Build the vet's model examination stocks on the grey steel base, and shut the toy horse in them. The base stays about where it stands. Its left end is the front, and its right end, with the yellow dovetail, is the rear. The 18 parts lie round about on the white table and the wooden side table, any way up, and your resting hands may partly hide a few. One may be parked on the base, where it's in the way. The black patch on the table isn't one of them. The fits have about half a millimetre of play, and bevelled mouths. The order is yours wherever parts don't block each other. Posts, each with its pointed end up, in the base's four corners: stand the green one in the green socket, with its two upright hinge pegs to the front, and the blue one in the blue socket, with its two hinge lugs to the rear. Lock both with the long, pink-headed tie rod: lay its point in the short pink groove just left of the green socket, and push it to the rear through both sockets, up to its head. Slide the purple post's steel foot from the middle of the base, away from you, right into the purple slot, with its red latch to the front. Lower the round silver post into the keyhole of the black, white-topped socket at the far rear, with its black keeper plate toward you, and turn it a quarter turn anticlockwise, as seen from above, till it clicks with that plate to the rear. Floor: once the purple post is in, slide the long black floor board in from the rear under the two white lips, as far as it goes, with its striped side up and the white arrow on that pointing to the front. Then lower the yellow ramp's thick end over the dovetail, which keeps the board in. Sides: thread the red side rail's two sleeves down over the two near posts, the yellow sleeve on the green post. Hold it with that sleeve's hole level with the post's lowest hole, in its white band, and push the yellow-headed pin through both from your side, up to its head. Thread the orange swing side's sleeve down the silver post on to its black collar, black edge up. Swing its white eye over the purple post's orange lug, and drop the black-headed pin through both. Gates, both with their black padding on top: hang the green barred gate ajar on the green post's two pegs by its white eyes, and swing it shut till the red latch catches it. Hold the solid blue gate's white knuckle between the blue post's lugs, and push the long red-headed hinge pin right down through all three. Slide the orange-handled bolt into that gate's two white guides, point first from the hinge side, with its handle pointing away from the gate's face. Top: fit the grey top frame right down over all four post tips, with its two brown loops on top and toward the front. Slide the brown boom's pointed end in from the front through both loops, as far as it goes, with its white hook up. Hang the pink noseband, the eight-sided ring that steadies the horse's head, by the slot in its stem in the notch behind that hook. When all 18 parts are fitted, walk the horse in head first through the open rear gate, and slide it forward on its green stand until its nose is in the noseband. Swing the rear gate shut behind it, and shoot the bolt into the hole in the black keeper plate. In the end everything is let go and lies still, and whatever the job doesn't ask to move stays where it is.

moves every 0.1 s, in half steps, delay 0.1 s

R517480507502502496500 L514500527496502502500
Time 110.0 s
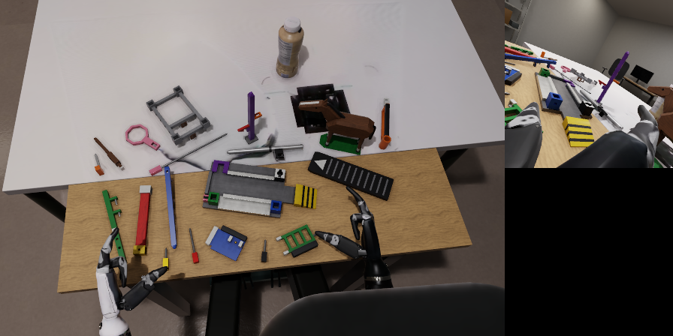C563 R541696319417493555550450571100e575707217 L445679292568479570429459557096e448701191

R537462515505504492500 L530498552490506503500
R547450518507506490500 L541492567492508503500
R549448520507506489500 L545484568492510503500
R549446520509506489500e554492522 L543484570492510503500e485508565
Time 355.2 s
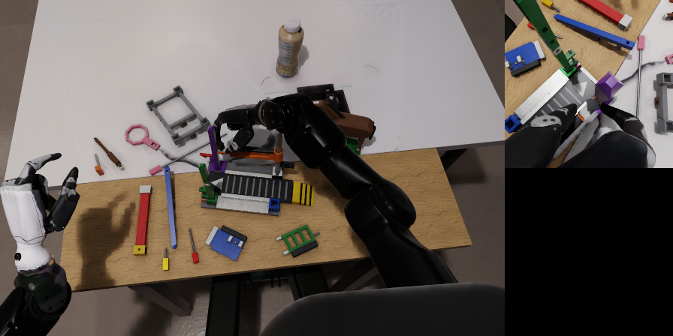C563 R482687352464587466435503576025e550649301 L423638316553501585447423534026e390658219

R506486506
R513474511
R519466518
R522464522
R515476515
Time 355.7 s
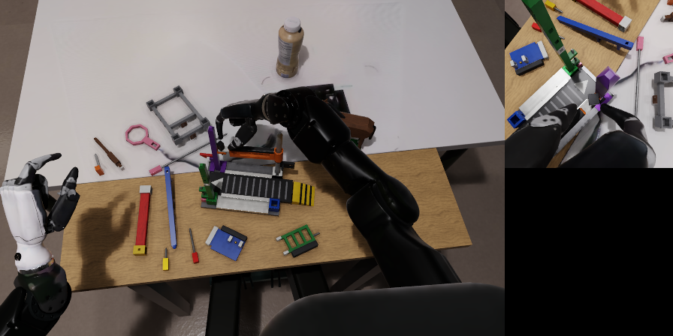C563 R485682354464587465435504576025e551646301 L423638316553501585447423534026e390658219

R505488508
R500496502
hold
hold
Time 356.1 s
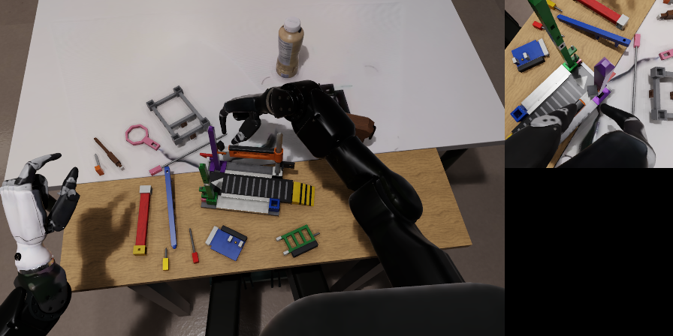C563 R485681355464587466435504576025e552645302 L423638316553501585447423534026e390658218

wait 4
R507478511503506514500 L517522489495508514509
R514456521506512529500 L534544479492514525509
R536448531509516533500 L540554475488516531506
R550454532509518533500 L542556477488518531500
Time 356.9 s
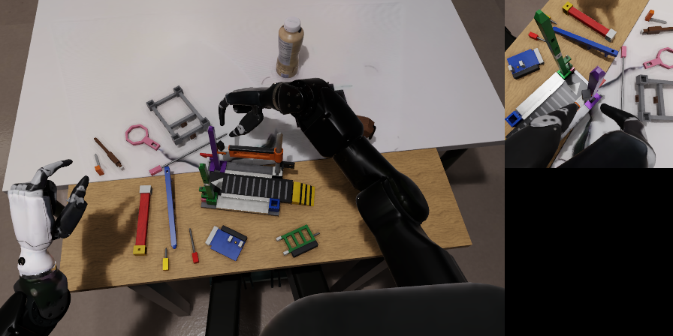C563 R486672357449581471439491579025e557648302 L428644313558511580461417540031e389656217

R538476521506512521500 L525532486492512519500e497492490
R543480517505512516500 L521528492493510517500
R547464520508514523500 L529530490494512522500
R541468517509512519500 L527528490495512518500
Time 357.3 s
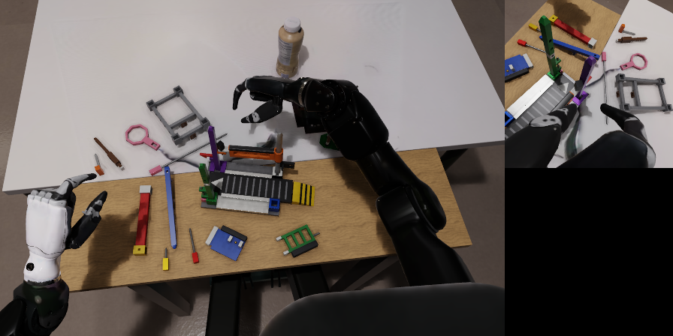C563 R494663362434572481449475583025e567654301 L435651310563526573479415548031e388653215

R555476516509512517500 L525524492495512518500
R559470515510512521500 L527526494496514524500
R561472515511512519500e533538483 L524522496496512522500
R567478511513514517500e534542479 L522520500496512520500
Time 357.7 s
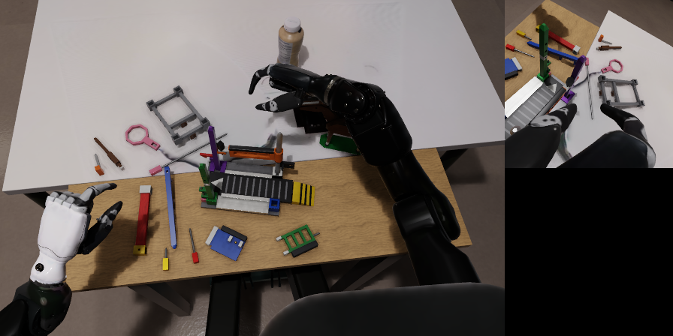C563 R503656364423563491460463584025e574660298 L440656309564537567496414551031e387651217

R566478503515512519500 L526520500498512524500
R568482505515510517500 L524518502500512522500
R574488502513514513500 L520514504500510522500
R578490498515516511500 L518516505500510522500
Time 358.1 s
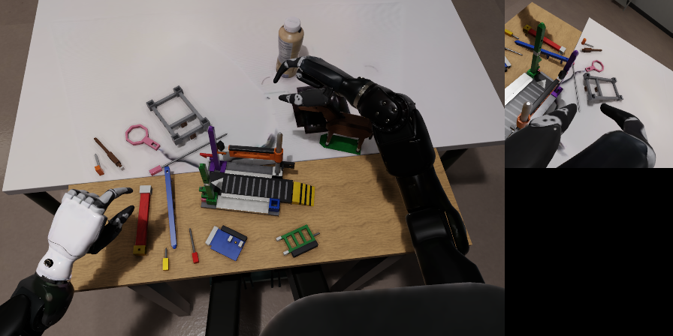C563 R513651365417555502469451582025e581666294 L444659309563546562511415552031e387650219

R581492496515518511500 L517514507500510522500
R583498492513518509500 L517514507500510524500
R581498488513520509500 L515514507502510524500
R581498486513520507500e526546456 L513514507502510524500
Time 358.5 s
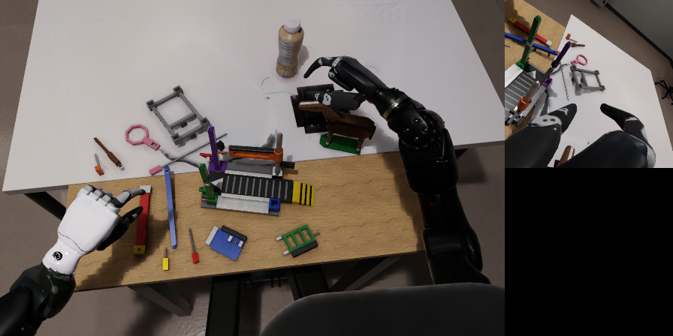C563 R527647364414548517482440578025e588672288 L448663310558556559529418550031e386649222

R582502482512522505500e522546456 L511516509502508524500
R576504476512522505500 L511514509504508524500
R574504474512522503500 L510514507504510522500
R578504474512522501500 L510516507504510522500
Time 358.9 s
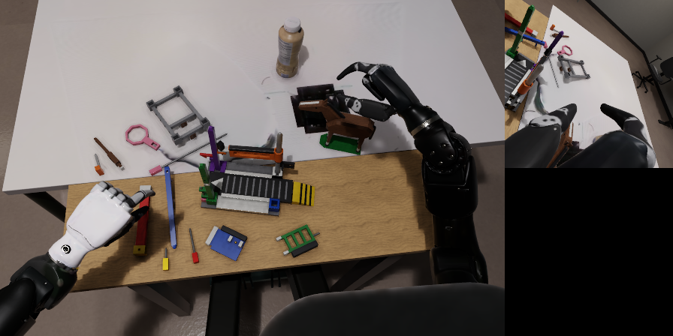C563 R542645360415542533495432573025e593680280 L450666312552564557545423546031e386648226

R578502472514522501500 L508518507504508524500
R577502470514524501500e512538451 L508516507504508524500
R575504468514524501500e504540450 L506516506504508522500
R569502463514522503500 L506518506504508522500
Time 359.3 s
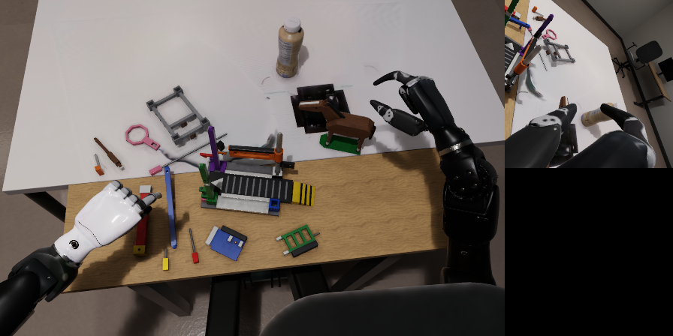C563 R557643355422536551507424565026e597686271 L451670313543571556560431541031e386646229

R565504463514520503500 L504518506504508522500
R569502463516520503500 L506518504504508522500
R569504461516520503500 L506520504506510523500e500482522
R567504461516520503500e494532449 L506518504506510523500e500480522
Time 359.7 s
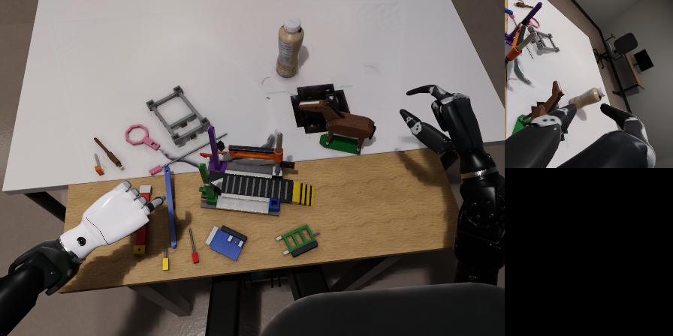C563 R569641348428527564517418554026e598692262 L452675313534575556573441535031e387645231

R565504459516518503500e490532449 L502518506506508523500
R564504457518516505500 L499518510506508523500
R561504459517516507500 L499526508506508523500
R562506457517516509500 L499530508506508525500
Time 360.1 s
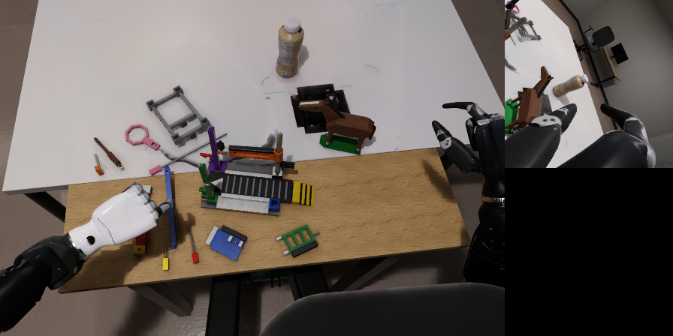C563 R582639341435515574525412540026e598696253 L452678314525577559583452528031e387643235

R562506455517514509500 L501536508502506524500e504490526
R562506455517514509500 L501536510502506522500e504488528
R538508473508508507500 L499544516506508529500
R515512491 L496556522507506533500
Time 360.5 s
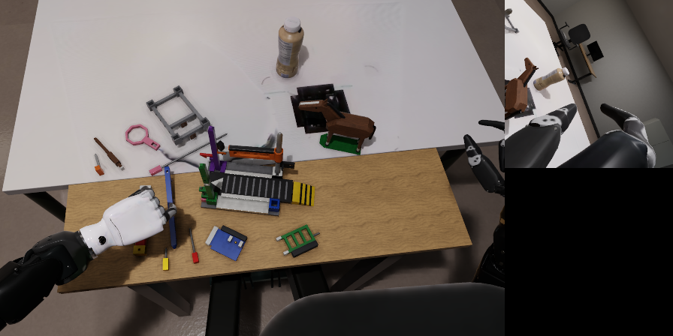C563 R592639333441503580533409527026e597699246 L451688317511579561593471522031e389644240

R502508498 L500560520506506531495
L503554516504506526495
L503546514502504522500e513502533
Re511498491 L505526508501502512500e508490525
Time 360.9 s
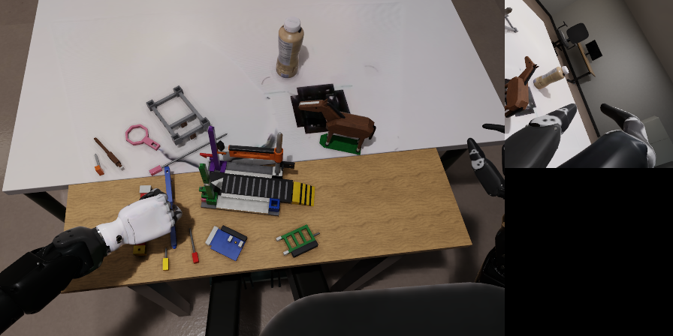C563 R592639333441503580533410527026e597700245 L451698319499578562597486519031e390646244

Re513498491 L503516510503502510500
L501516512505502512500
L501522508503502510500
L504518506501502508500
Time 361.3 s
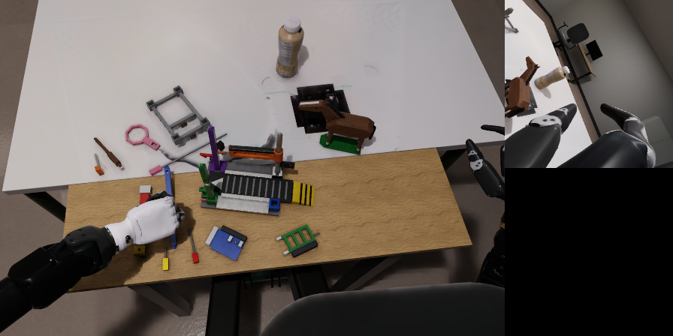C563 R592639333440503580533410528026e598700244 L451702320495577564598493517031e392645248

L501516508501500508500
L504514506501502508500e507494519
L504516506502502506500e507492519
L501512508504502506500
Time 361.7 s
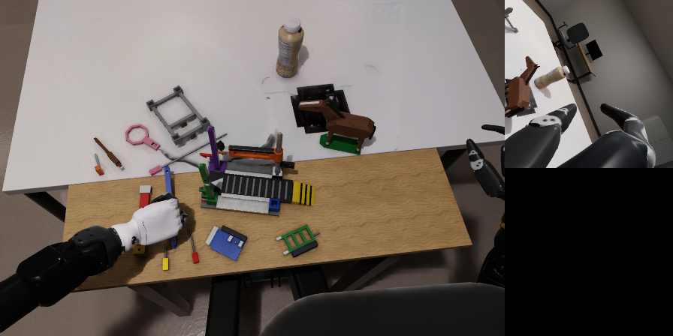C563 R592639333441503580533410528026e598700244 L451705321491576564599498516031e393646250

L501508508502500506500
L502504504
hold
hold
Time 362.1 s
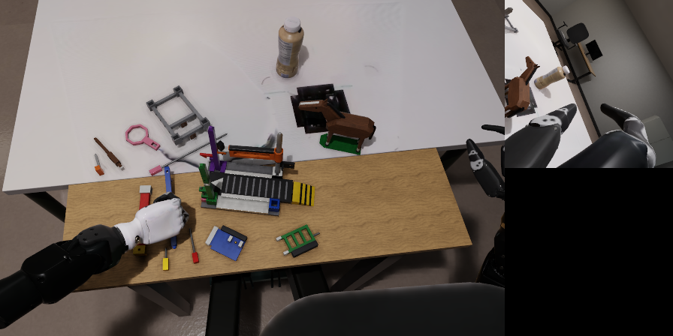C563 R592639333441503580533410528026e598700244 L451706322490575565599500516031e394646252

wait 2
L499514510
L496528522
L498530522
L500526520
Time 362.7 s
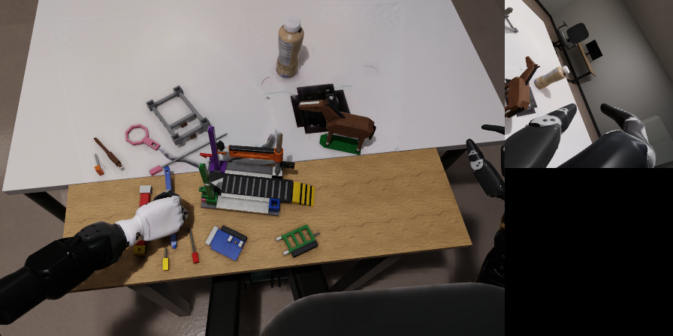C563 R592639333441503580533410528026e598700244 L450710326488575565599501517031e396648253

L501518514
L501512510
L502506504502500498471
L502502502502500498471
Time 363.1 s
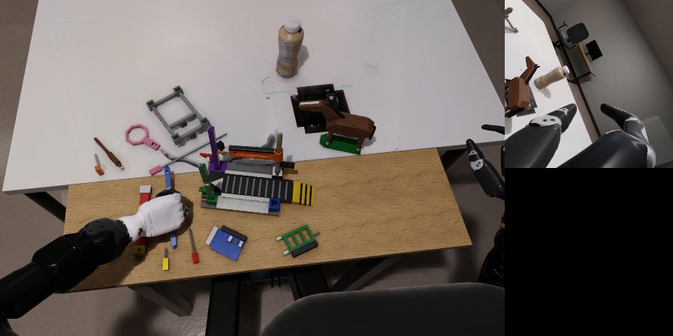C563 R592639333441503580533410528026e598700244 L450712328488575565599501517010e397650255

L502502500500502498493
L502500500500502500493
L502500500500500500493
L502480498
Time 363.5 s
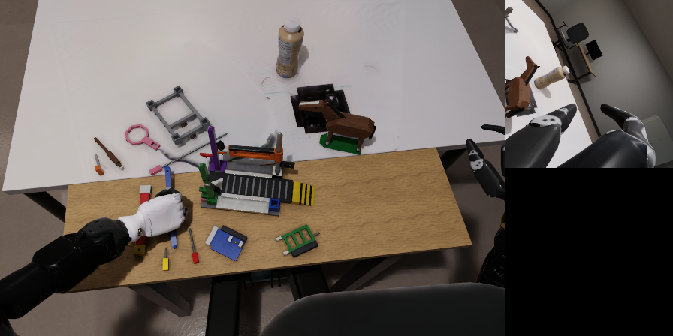C563 R592639333441503580533410528026e598700244 L450712328489575565599500516010e397649255

L502462498
L500446502
L493440508e486450503
L496458506e492464503
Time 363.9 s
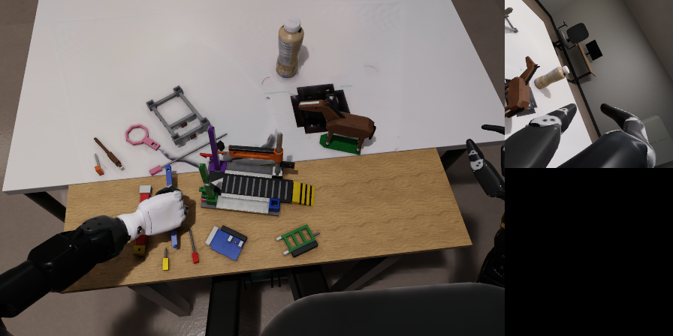C563 R592639333441503580533410528026e598700244 L451705327490576564599500516010e396646255

L496478506
L496492504
L496496502
L496496500
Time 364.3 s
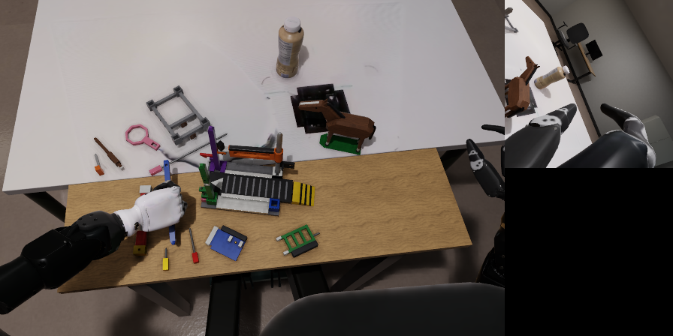C563 R592639333441503580533410528026e598700244 L451703328490575565599500516010e395643255

L498496500
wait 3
L513478485493500487493
L529458468486498473493
L535444461484498469493
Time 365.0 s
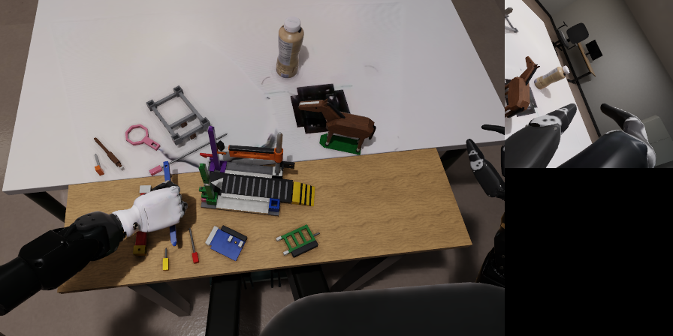C563 R592639333441503580533410528026e598700244 L453699325496580560598492518010e394641254

L535444457484500471493
L536446455484502471493
L534448454484500471493
L534450454482500471493e489470485
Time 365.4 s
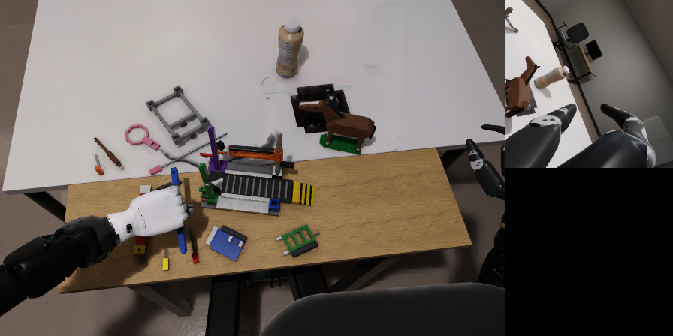C563 R592639333441503580533410528026e598700244 L461688317514585551594472521010e391637250

L534454454482500471493e491472487
L531454460482498473493
L531456460482498473493
L531464464480496472493
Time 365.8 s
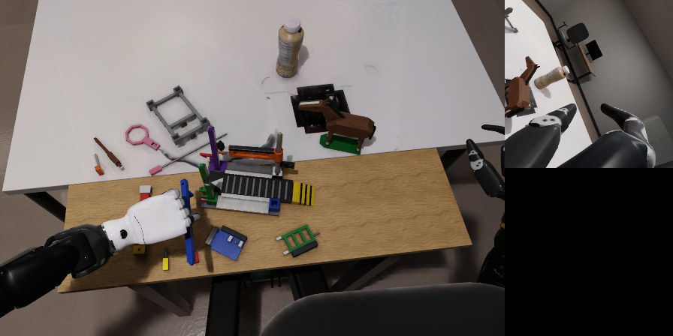C563 R592639333441503580533410528026e598700244 L467679308531587538586457528010e389634247

L531468466480496472493
L528484470478494474493
L528494476478492474493
L531506484476490476493
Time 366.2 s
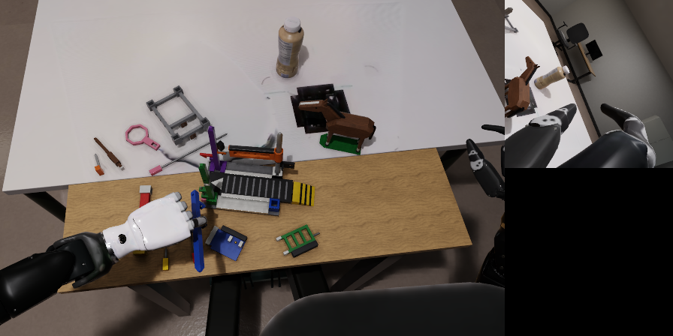C563 R592639333441503580533410528026e598700244 L472675302546585526575447540010e389635246

L535512491476490476493
L540510499476490476493
L544504505474490474493
L549494516476492474493
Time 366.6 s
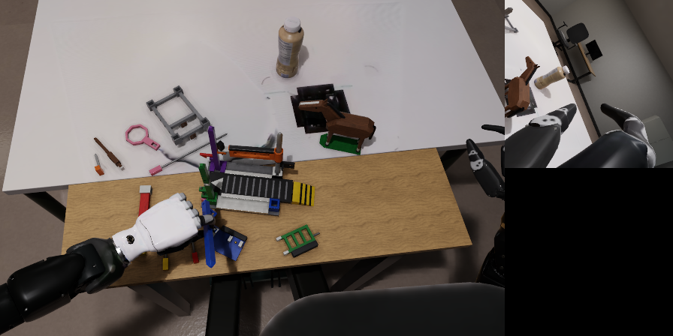C563 R592639333441503580533410528026e598700244 L480676302560578514560444557010e392641249

L552492522476492476493
L556486530476490478493
L560482533476490478493
L565476537478492478493
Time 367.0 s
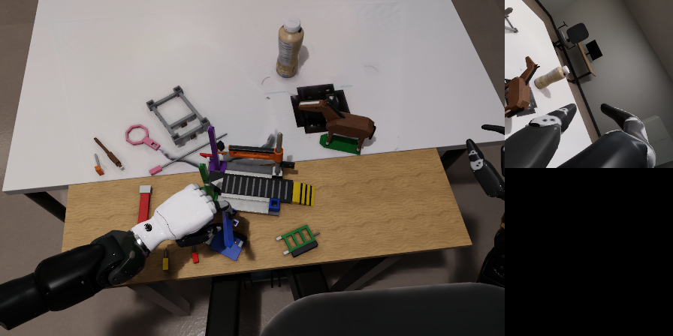C563 R592639333441503580533410528026e598700244 L488674307570571506547447571010e396646255

L567476539475492480493
L550480526485496489493
L550484526485496491493
L555488534475490490493
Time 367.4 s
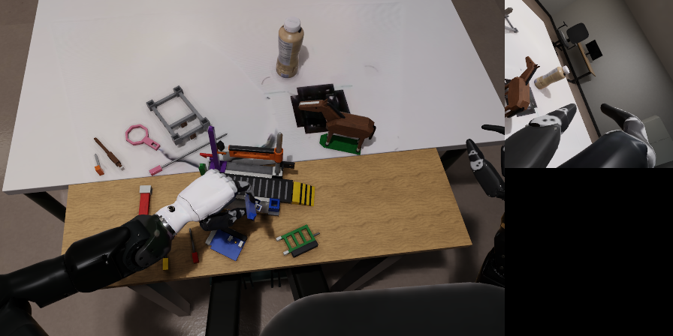C563 R592639333441503580533410528026e598700244 L498671313576565500538455581010e404651264

L559496539471488490493
L557502535471488492493
L544516532470486494493
L538522529470486496493
